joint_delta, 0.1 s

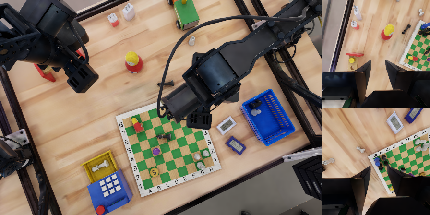R joints 11 109 93 -75 -1 -138, -67 -114 128, 0 -1 -100, -86 52 0, 38. L joints 23 96 89 -68 0 5, 138 132 186, 9 -23 -97, -95 -31 -2, 33. Camera -115 16 704, 10 -5 -99, -42 -91 0

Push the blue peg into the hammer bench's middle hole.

R496506505503503500501 L500500500500500500501
